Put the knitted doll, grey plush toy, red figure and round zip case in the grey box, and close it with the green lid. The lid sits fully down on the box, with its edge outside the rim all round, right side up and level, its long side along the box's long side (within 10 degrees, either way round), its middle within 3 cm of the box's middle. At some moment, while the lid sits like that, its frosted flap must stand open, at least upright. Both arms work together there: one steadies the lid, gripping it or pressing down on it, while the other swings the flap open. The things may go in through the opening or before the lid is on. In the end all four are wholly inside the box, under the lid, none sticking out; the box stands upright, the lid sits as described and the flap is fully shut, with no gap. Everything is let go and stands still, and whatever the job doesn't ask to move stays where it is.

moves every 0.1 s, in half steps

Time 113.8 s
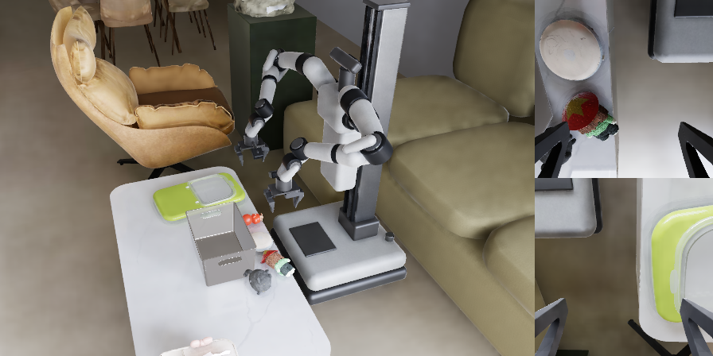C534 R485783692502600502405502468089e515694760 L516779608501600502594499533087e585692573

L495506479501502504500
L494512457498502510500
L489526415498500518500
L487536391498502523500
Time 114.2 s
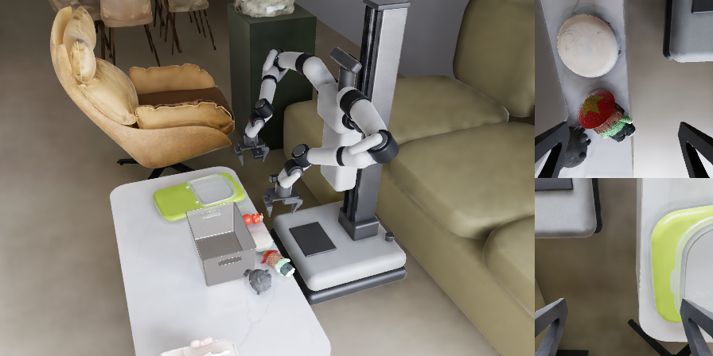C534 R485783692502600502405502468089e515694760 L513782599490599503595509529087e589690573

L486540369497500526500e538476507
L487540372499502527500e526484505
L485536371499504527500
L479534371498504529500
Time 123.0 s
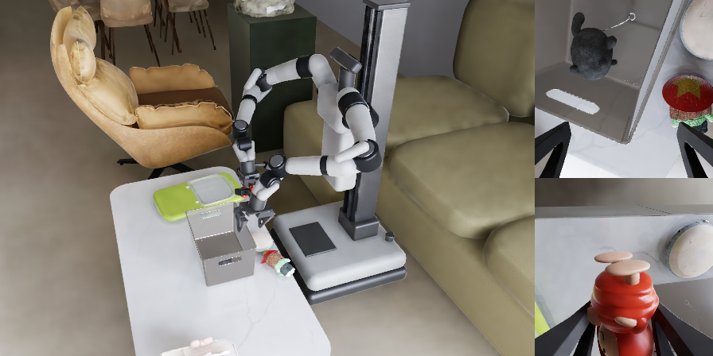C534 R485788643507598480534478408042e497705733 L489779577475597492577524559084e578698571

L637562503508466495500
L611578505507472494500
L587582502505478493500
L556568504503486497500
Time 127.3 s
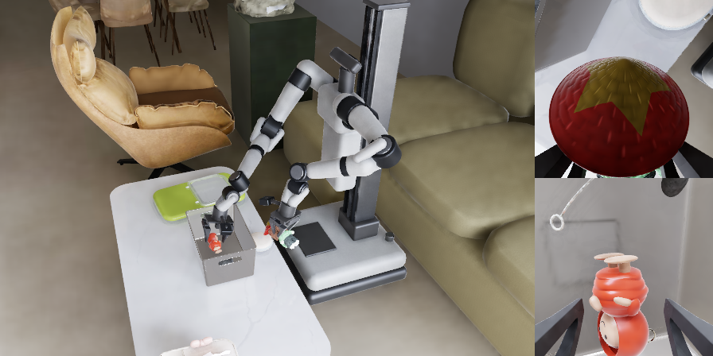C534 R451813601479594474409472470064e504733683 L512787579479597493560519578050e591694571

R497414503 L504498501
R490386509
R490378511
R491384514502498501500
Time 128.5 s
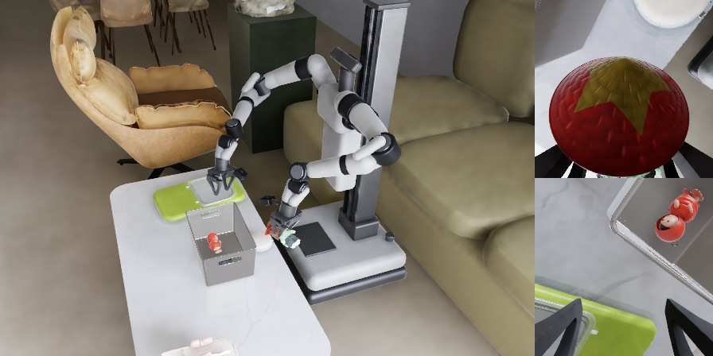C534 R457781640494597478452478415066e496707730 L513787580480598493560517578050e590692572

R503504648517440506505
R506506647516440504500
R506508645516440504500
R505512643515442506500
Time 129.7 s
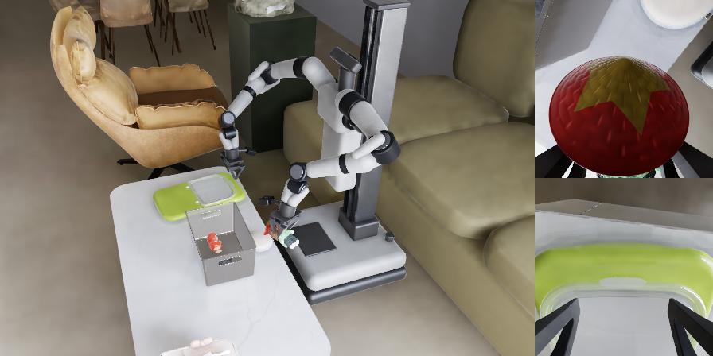C534 R463805701499600500546500411070e505704751 L513786579480598493559518578049e590691572

R498524499 L508504503
R500510494
R497502497
R497500497
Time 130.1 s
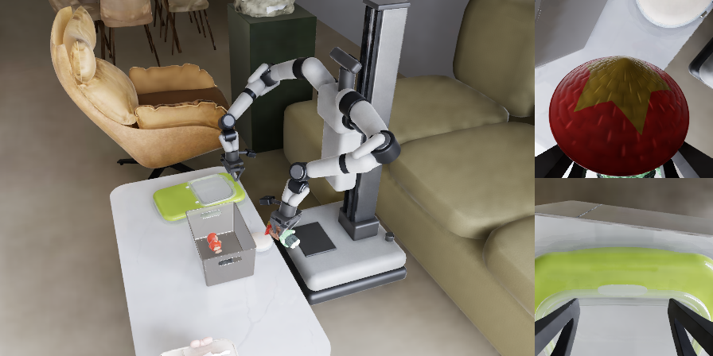C534 R463807701499600500546500411070e504706750 L513787579480598493560518578049e590691572

R497500497
hold
hold
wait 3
R499522502 L490480503499502497490
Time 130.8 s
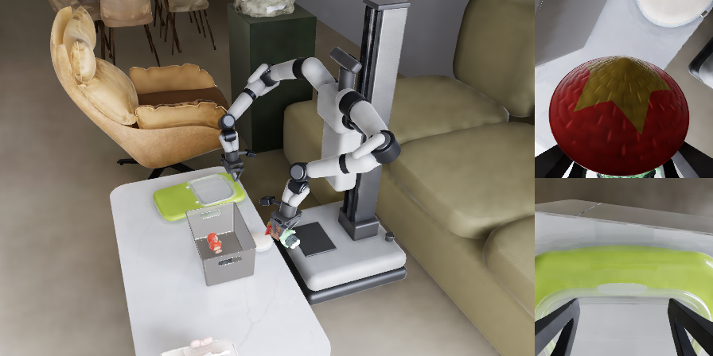C534 R462807700499600499546500411070e504707750 L513786579480598493560518578049e589691572

R501544504500498500500 L482458504498504495490
R505550504 L450442509497510490490
R508540501 L422436516496514488490
R503518499498500499460 L389458525495518483490
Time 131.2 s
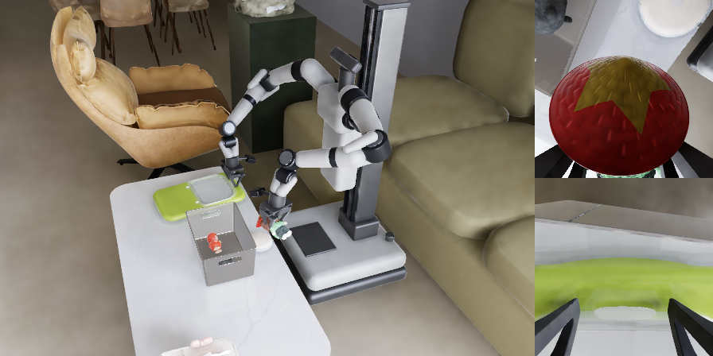C534 R463815701499600499546500411063e504711748 L503777581489599492566514574049e580691573

R501506498498500499460 L374480530495522479490
R499502502500500500460 L366494540496524475490
R499502502500500500460 L365494544496524475490
R501502503501500498460 L375498539496522482490
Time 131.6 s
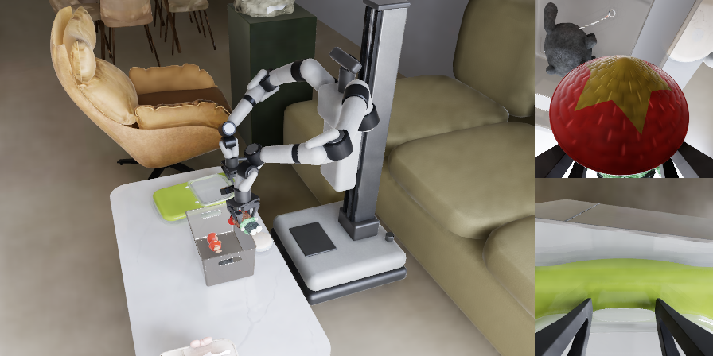C534 R462815701499600499546499411049e504712748 L478776584505599489577504564049e553694582

R502502501501500498460 L392508539495520483490
L431546532497514486490
L454572526499508491490
R502488501505498491490 L482600519503504492490
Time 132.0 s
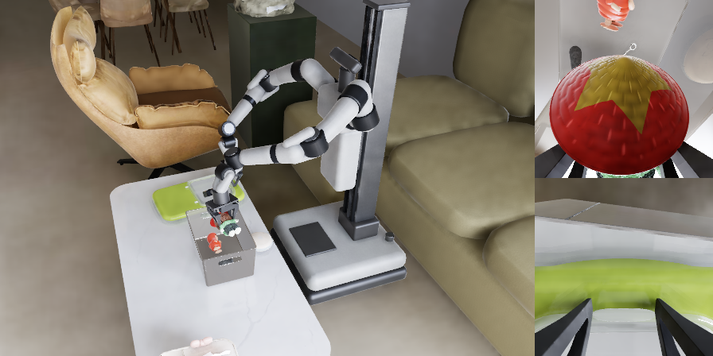C534 R462815701500600499546499411049e503712747 L464785588511598485582499557049e538701594

R502474501508498484490 L498612510
R497462497511500481490 L503604510
R496458494511500481490 L501592509
R492456493511498481490 L497570508
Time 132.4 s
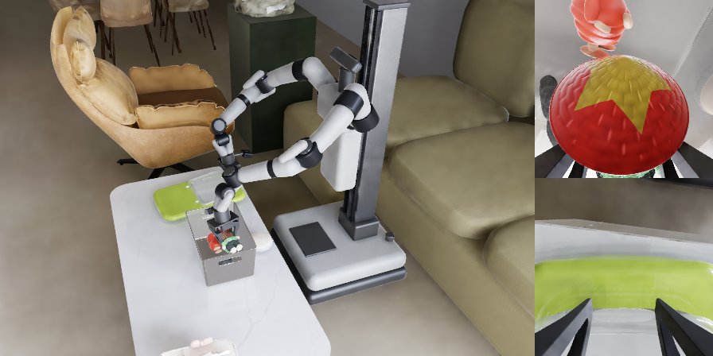C534 R462809701515599507546499411049e499711741 L465805589513598486582497557049e534712598

R490456492509498480490 L498552506
R489458490509498480490 L496528505499502502527
R488458487511500481490 L496510505499502502527
R488462487511500483490 L497502503499500502524
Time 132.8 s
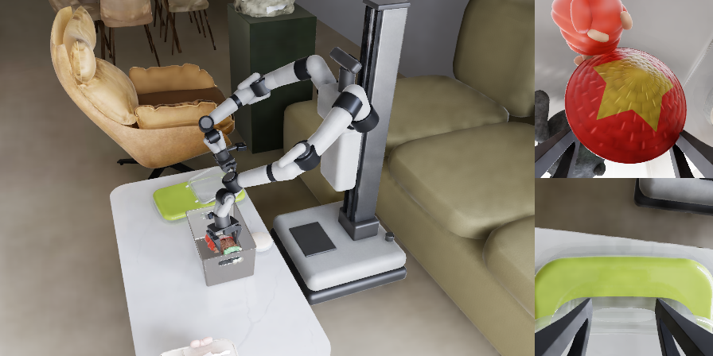C534 R461801701529594514545499411049e495709729 L464809589513598486582497557069e533716600

R488464487507498486490 L497502503499500502507
R493478489503498492523
R497488490501498498523
R497492497500498500521
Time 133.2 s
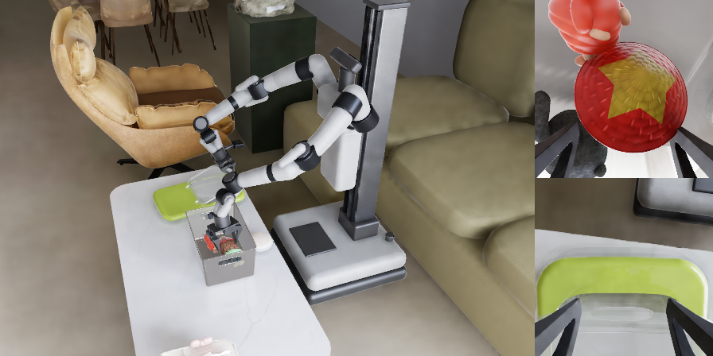C534 R460798699534592517546499411069e493709721 L464809589512598486582498557071e533716600

R496494499500500500505
R496494501
R496494499
R497494501
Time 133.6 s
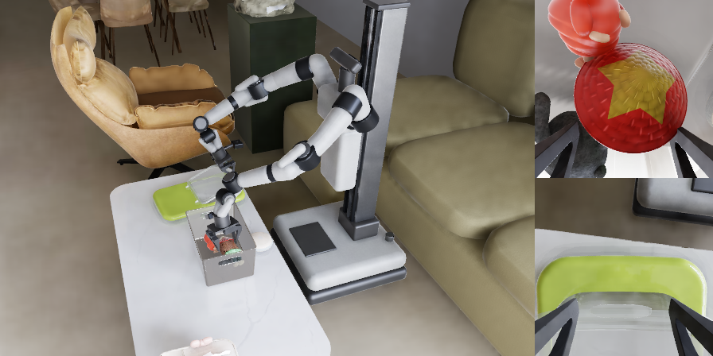C534 R460798699534592517546499411071e493707721 L464809589512598486582498557071e533715600

R505476504 L500474500
R512458507 L500448500
R507448505487524517500 L499402496
R508452503474546529500 L503370486
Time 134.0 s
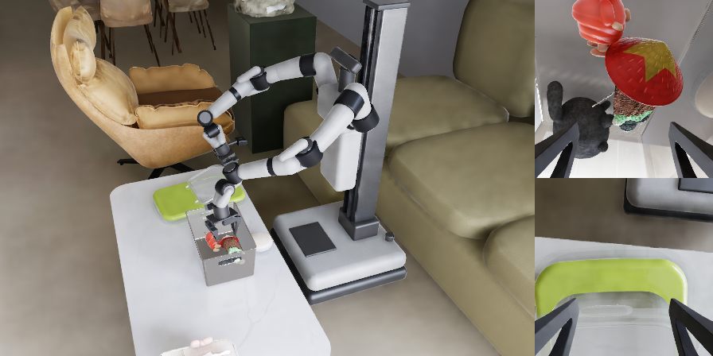C534 R464792697531595508538495408071e496698727 L463797591511598486583499555071e535709597

R506462513469558533500 L506364485
R500476513471560534500 L508372490500498500500
R509484505469558531500 L533410504503504503507
R510486502467558533500 L554438516504508508507e564456449
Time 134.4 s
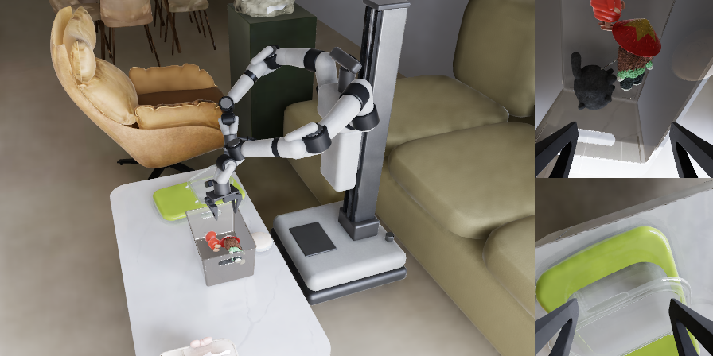C534 R466788696505598479501479402071e510685749 L466775594507599487585501552074e542694591

R508486501467558533500 L566476518500510511509e569480446
R508486503467560533500 L567496514502508513507
R509488499467558533500 L587522530505512515510
R511490498467558533500 L608536542505518517509
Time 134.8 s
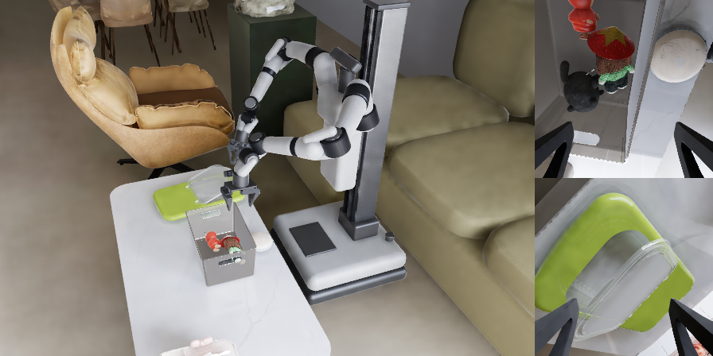C534 R466785695468587462471453417071e522682760 L479773601492599489590512542081e555693581

R511498500467558531500 L607568539505516515509
R510504497466556530500 L592590529505512515507
R503510497466554530507 L568606517504508508505
R506518496468554529507 L551610517503506503500
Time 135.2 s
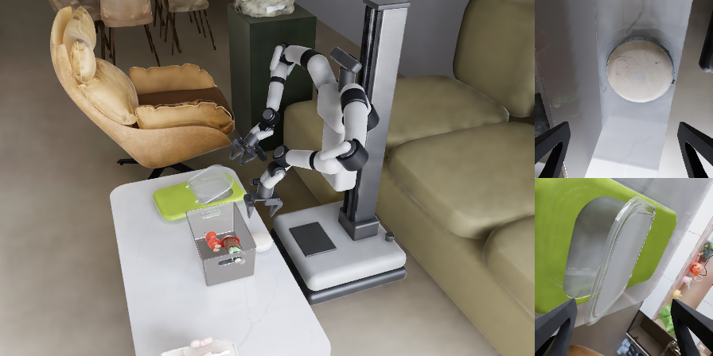C534 R465785697433565464457427447076e522690763 L495791608482598492592520535085e567701575

R506524489470552525509 L528584510
R504524482470548525506 L523566508502504501500
R510526491477534517506 L512536507
R516530508483532513500e549642535 L504514501
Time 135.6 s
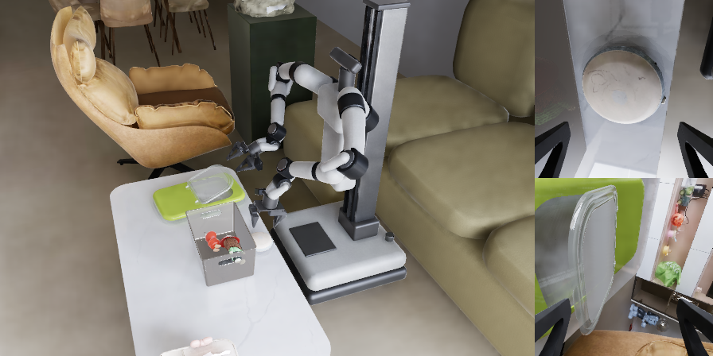C534 R462785692415546473461412474084e519711764 L498801609480598493592521534085e568708575

R523536525494524504500e542592524
R526532516499510497500e526544512
R516516510 L501502496
R501498504
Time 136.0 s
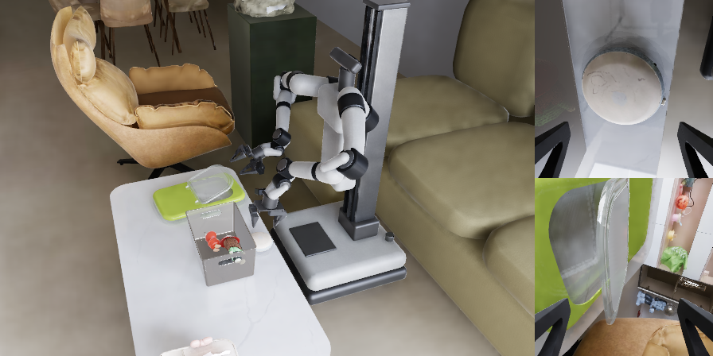C534 R466790694414546479458412478085e524721767 L498801609480598494592521533085e567708575

R499494502
R497494501
R497496501
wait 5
R482508496 L498518499
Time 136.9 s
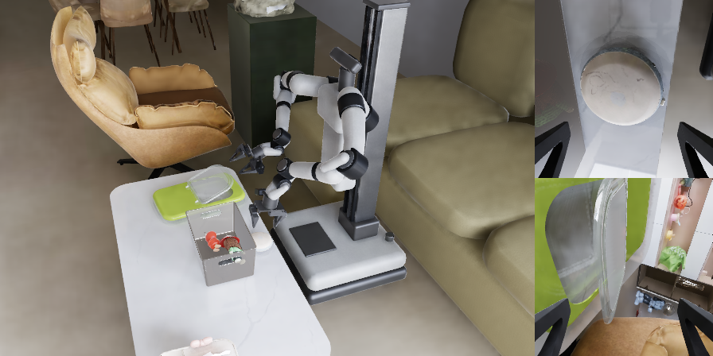C534 R465789695413545479459411478085e523722767 L498802609480598493592521533085e567709575

R462518493 L498536499
R452528487 L501558503
R452528480e499546485 L501570509
R457524478e503548486 L497560508
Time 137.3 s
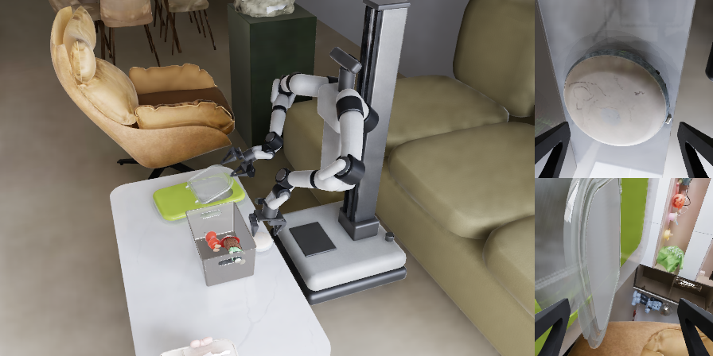C534 R454792693412543479461411478085e522726765 L498813608481598493592520533085e566715577

R470532483 L492542505
R493532489498502493460 L484526503
R498512493499502497460 L485520501
R502504494498500499460 L492516504502498501460
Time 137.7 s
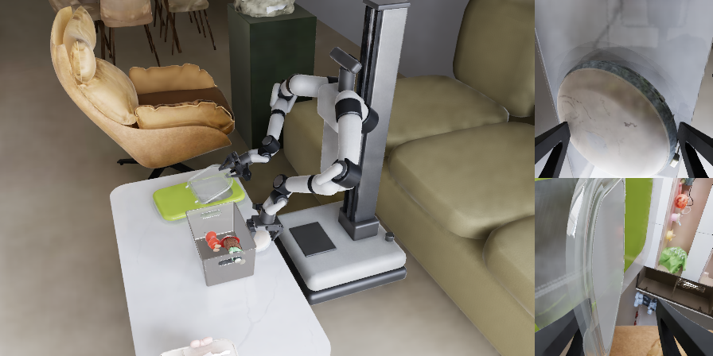C534 R452795691413545479460411478043e522731763 L495818607479598492592522533080e564719578

R503504497498500499460e513514505 L496508505503498499460
R503504499499500497466e513514505 L504508508503500497460
R508506496499500497482 L506508507503500497460
R505504498 L506492507503500497460
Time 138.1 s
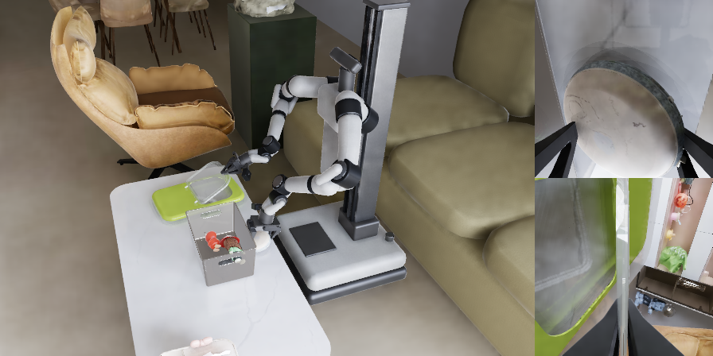C534 R451795691413544479460411479005e524732764 L494817607479597492591523533072e564719578

R503504499 L506476507503500497460
L504464506501500498460
L507462505501500496460
L511460504502498494460
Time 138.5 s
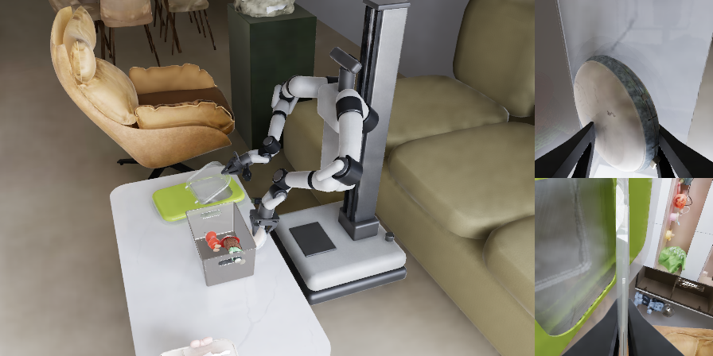C534 R452795691413544479460411479005e524732764 L494811608478597493592523532045e565714577

L510454502501498496460
R500482500 L507426498501498498460
R500460500e503480514 L509404499501498496460
R497446503e501470515 L508388496
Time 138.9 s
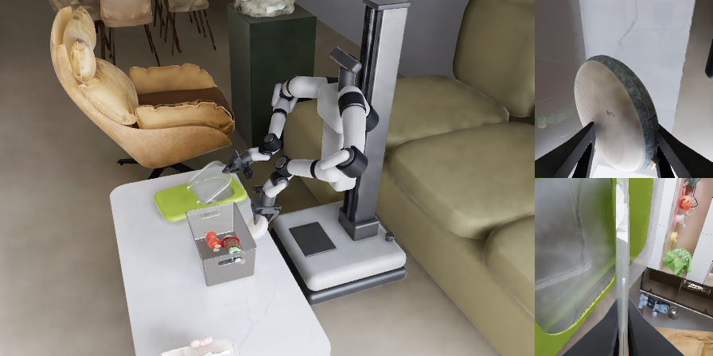C534 R453793690415547479457412479005e524731765 L495795609479598494592522533044e567705575

R492440505 L506384496
R492458504 L508408496
R489470500500500506496 L504432495
R491484501 L508470496
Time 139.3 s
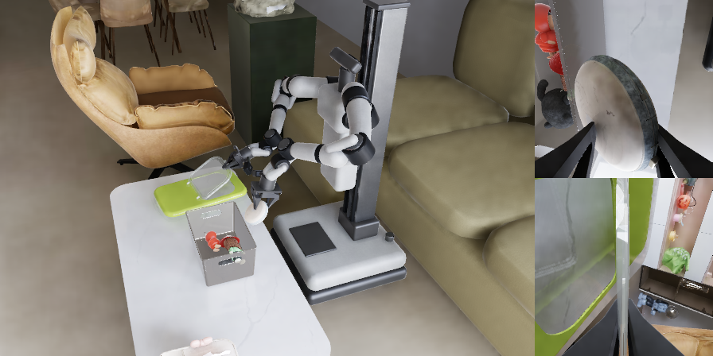C534 R453788691415548479456412479005e524727766 L495779608478597493592523532044e571694575

R491484501 L508492501
R490484498 L506500502
R492484499 L506500502
R492486499
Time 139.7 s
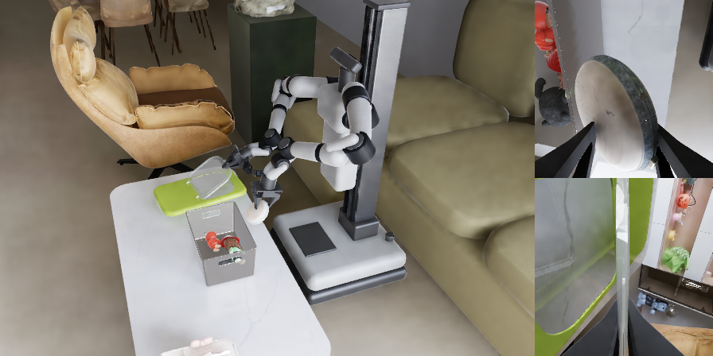C534 R453788691414547479457412479005e524727766 L496779608479598493592522533044e571693575

R494488498
R496492501
R496494501
hold
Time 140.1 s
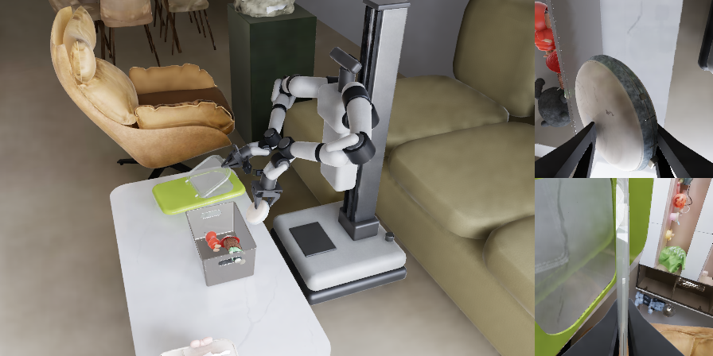C534 R452787691414546479458412479005e524727766 L496779608480598493592521533043e571693575

hold
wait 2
L494478498
L491456497
L466430488503496503490
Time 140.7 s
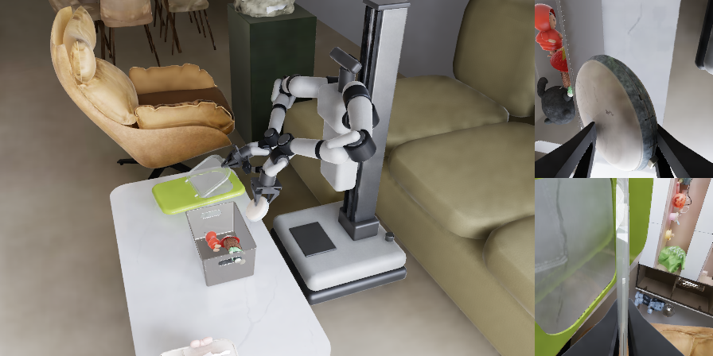C534 R452786691413546479458411479005e524727766 L495773609481598495592520534043e571691575

L451420482506492502490
L429440474508488501490
L412464474513488500490
L396490477515488499490
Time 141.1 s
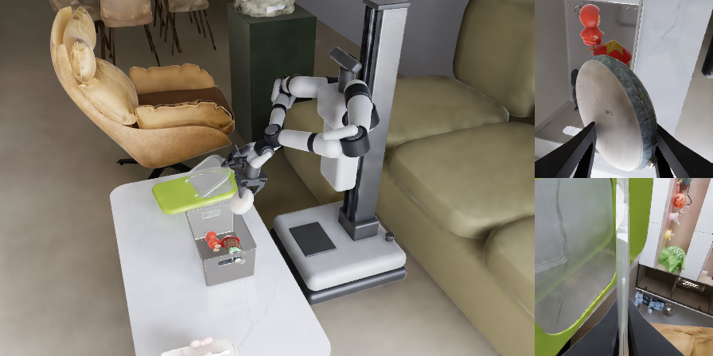C534 R452786691413546479458411479005e524727766 L479761602480598499588518544043e566689577

L389504476518488498490
L389512478518488498490
L394514482515488499490
L415534488513492500490
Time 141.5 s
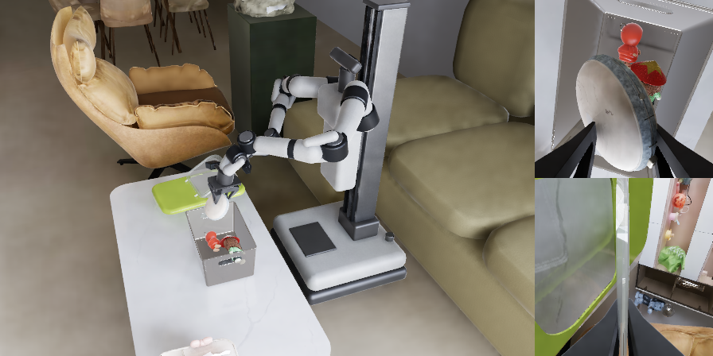C534 R452786691413546479458411479005e524727766 L458763596480598508582512555043e552696581

Re492492497 L434556495510496502490
Re492492497 L466588500505498498490
L486610503
L492622504
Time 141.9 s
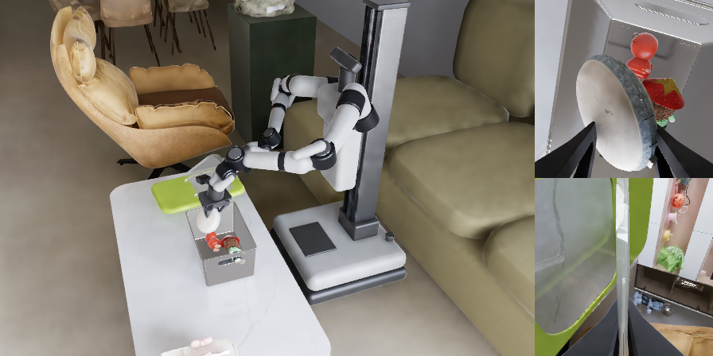C534 R452786691413545479459411479005e523726766 L451780595482598512582508557043e545707586

R504504499 L495628502
R504506499 L497610501
R502504501 L497590503
L493562502
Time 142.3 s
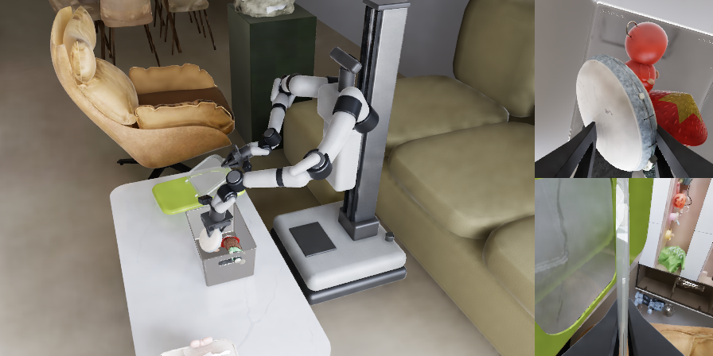C534 R452787691414546479458412479005e523726766 L452801595483598512581507558042e542718589

L491546501
L493524502499500504540
L494508500499500504540
L494500498499502504540
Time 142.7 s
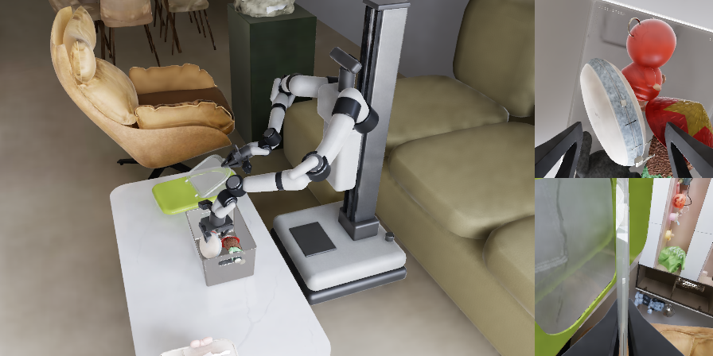C534 R452786691414546479458412479005e523726766 L452805595482598512581508558072e541721591

L494500498499502504520
L494500500499500504506
L494500500
hold
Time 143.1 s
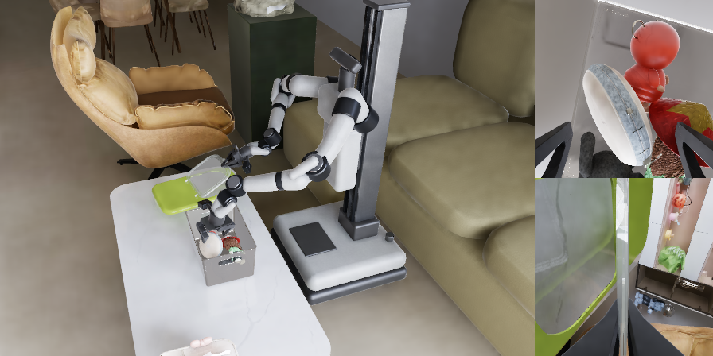C534 R452786691413546479459411479005e523725766 L451804595481597512581509558082e542721590

hold
R500476500500496500496 L500476500
R500452500500492500496 L500450500
R497408501502486501496 L500408494498502499500
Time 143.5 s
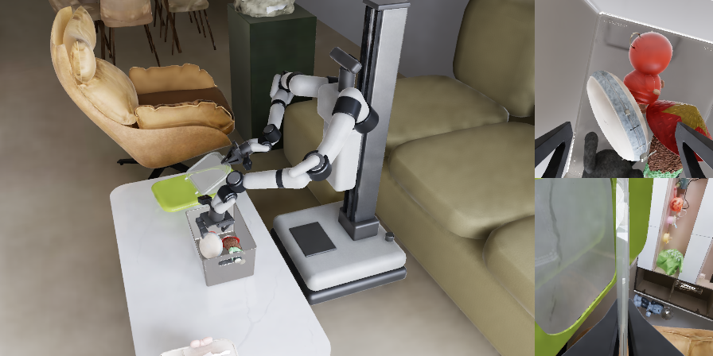C534 R452780691415546476459412478005e523719767 L450798597480597513582510557082e543718588

R497382503502482501496 L503380486
R493380491503474503496 L518378468493518512488
R492392476502466505496 L534392453489536524488
R495422460501462503496 L560432424485548531469
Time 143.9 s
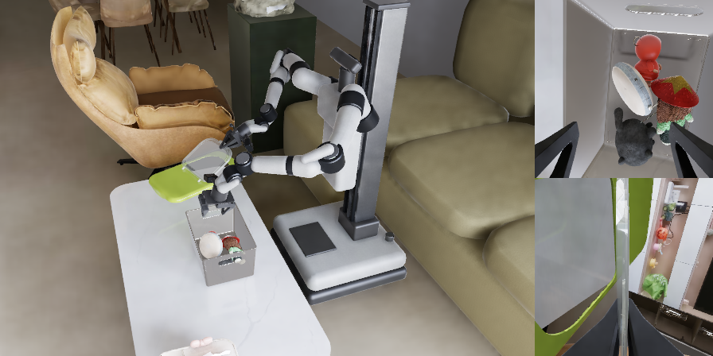C534 R452759686421545458465411470005e524696769 L453775594470594514590523538066e554705580

R497442456503462503496 L568454408480554537477
R499470461504470501496 L572464407479558539467
R498482471504476501496 L572470414480558537479
R500492472503476499496e497486490 L566470418481554535470
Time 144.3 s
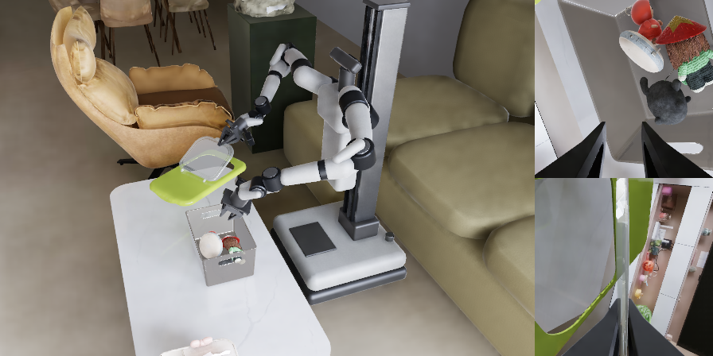C534 R452753678432546443472411463005e525690769 L466766579450584520585552493023e574697572

R502490467502476501496e494488487 L561464422482554536481
R498478448499470502496 L547476436488540526481
R496466430498462506496 L536490454492524516491
R503484429499460502496 L517498483495512507500
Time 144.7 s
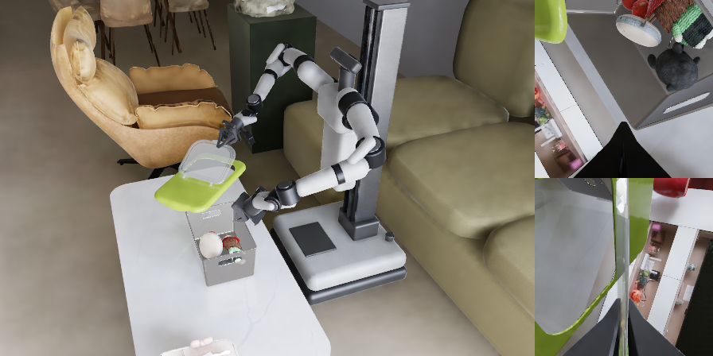C534 R452750668446545429482411458005e521691767 L473761568442576528569565468000e580695571

R504496431501462498496 L508500496
R505496423501462498496 L502502494
R505494417500462500496 L501502496
R505498410500462500496 L501500496
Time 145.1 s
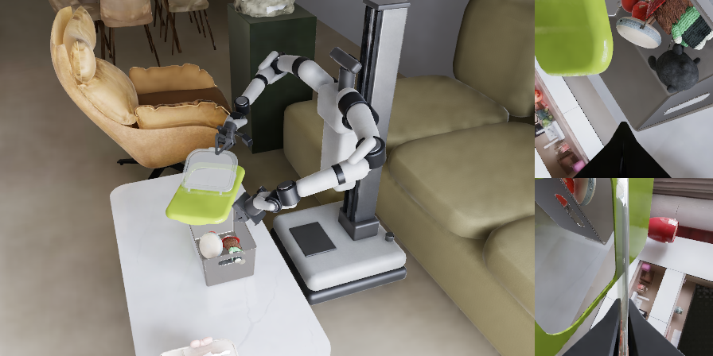C534 R453750653467546417493412454005e513699761 L474761569442576529569565467000e580695571

R505502404500462500496 L502502494
R504504395500462500496
R507504388498460499496e441554412
R508502386498460499496e442550398
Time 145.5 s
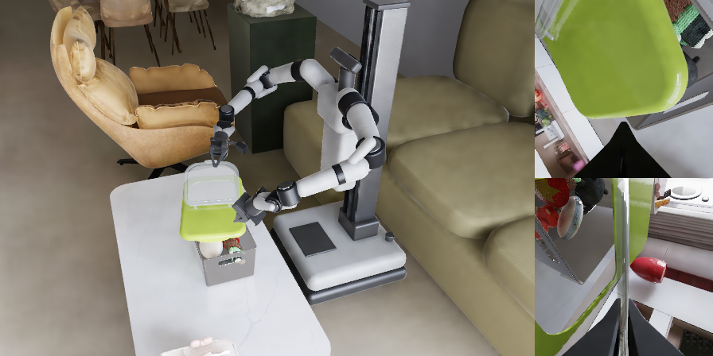C534 R452752634490546412506412453005e502711747 L474761568442576528569565467000e580695571

R508500384497460501496
R509496405497468501496
R510498425498476499496
R507496462500488500496
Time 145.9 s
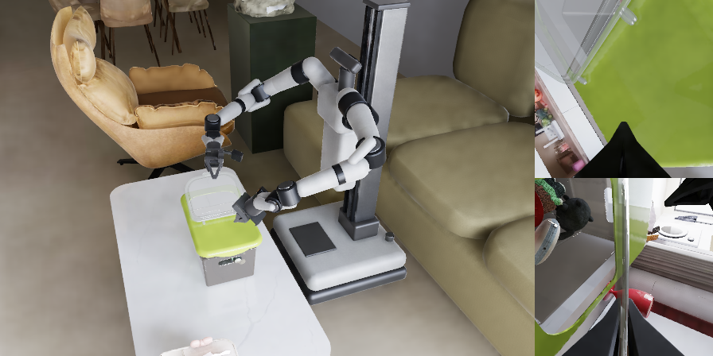C534 R454752617508545411515411456005e495717729 L474761568442576528569565467000e580695571

R501496485
hold
hold
hold
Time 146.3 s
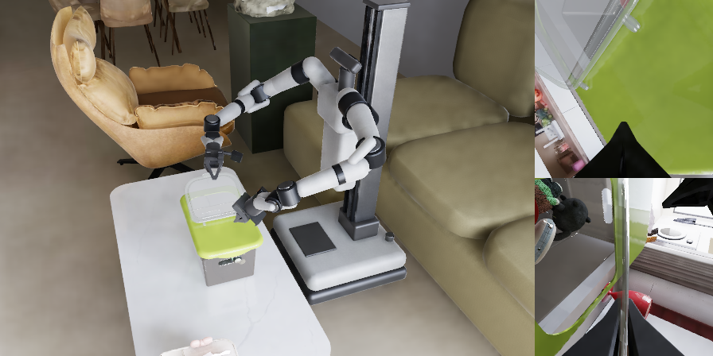C534 R454752616508546411516412456005e494717727 L474761568442576528569565467000e580695571

hold
hold
hold
R503516499
R505532498
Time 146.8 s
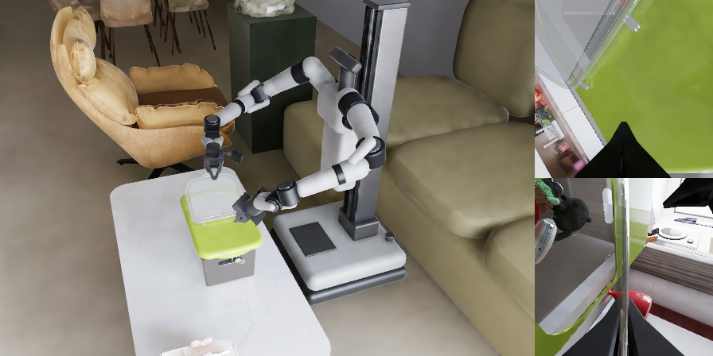C534 R454753616508546411516412456005e495718727 L474761568442576528569565467000e580695571

R504544499 L500516500
R506546496 L500534500
R504542495 L501550504
R506540496 L499554508
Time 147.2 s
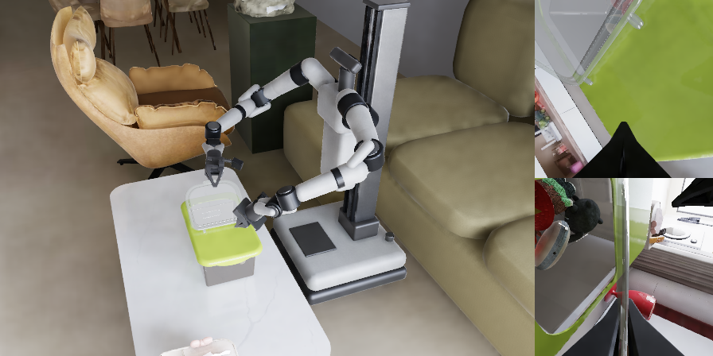C534 R454761616507546412516412455005e495722726 L474767567443577528569564466000e579698571

R504540499495498496514 L498554506
R503540503491498495500 L497554503
R501544509491500495505 L497554503
R501552515493500495495 L496550505
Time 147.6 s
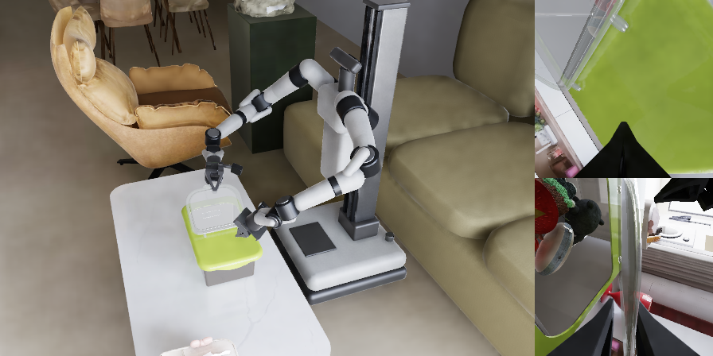C534 R453767617508540409515409461014e496726724 L475778568443577528569564466000e577703571

R500562517 L495540502
R500564517 L495532502
R504558512503498497506 L495524502
R505552510505498498506 L496522505
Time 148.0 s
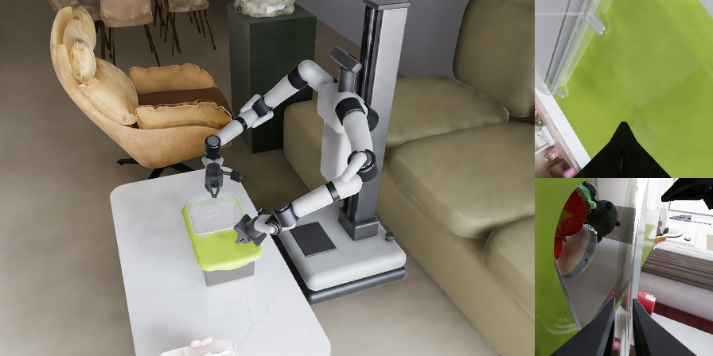C534 R452777620508540409514409461015e497731723 L475784568443577528569564466000e575707571

R504532506 L497522503
R506516502e507522498 L495522502
R504508499e506520500 L495512502
R511514500 L497508503
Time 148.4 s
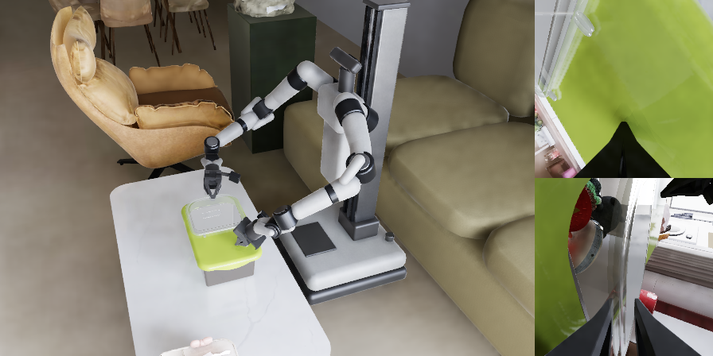C534 R450778621507540409514409462017e498733722 L474786568442577528569564466000e574709571

R515516499 L499506502
R513514500 L501506503
R504508499 L501506503
R503504499 L499506502
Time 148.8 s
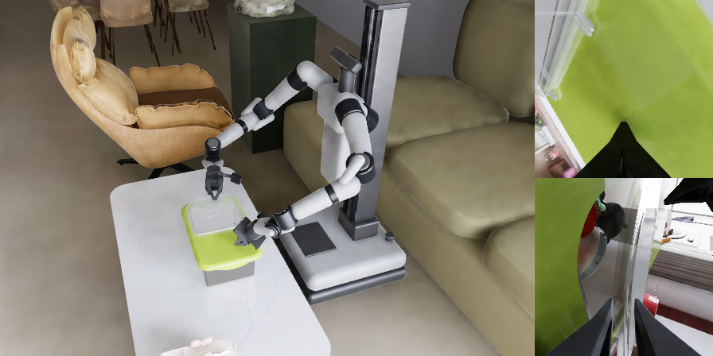C534 R452780621509541409514409461017e498734722 L474786568442576528569564467000e574709571

R502504501 L499506502
R501504503 L501504503
L502504501
L501506503
